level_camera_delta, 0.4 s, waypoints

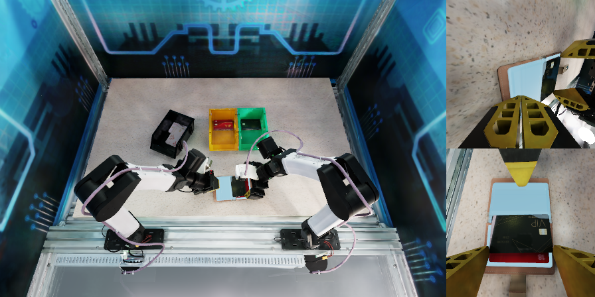R 91 918 375, -58 81 -7, -11 1 99, 84. L -19 923 365, 67 74 8, 74 -67 3, 0. Camera 942, 0 87 50, 100 -1 0

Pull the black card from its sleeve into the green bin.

R516486498501500497495 L484518489494498509500
